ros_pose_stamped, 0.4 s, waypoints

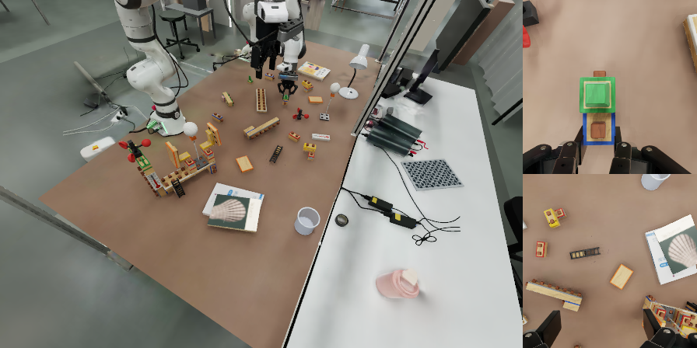R 560 -501 475, 5 -6 -100, -7 -100 6, 89. L 471 65 33, 9 -25 -96, -95 -30 -1, 32. Camera 865 -1173 860, -23 55 -80, 89 46 6
right_pose: {position: {x: 0.5601, y: -0.5007, z: 0.4753}, orientation: {x: 0.999, y: -0.035, z: 0.025, w: 0.029}}
right_gripper: {position: 0.0888}
left_pose: {position: {x: 0.4712, y: 0.0654, z: 0.0335}, orientation: {x: 0.800, y: -0.585, z: 0.111, w: 0.074}}
left_gripper: {position: 0.0320}

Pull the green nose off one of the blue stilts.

left_pose: {position: {x: 0.4650, y: 0.0708, z: 0.0579}, orientation: {x: 0.803, y: -0.582, z: 0.104, w: 0.076}}
left_gripper: {position: 0.0000}
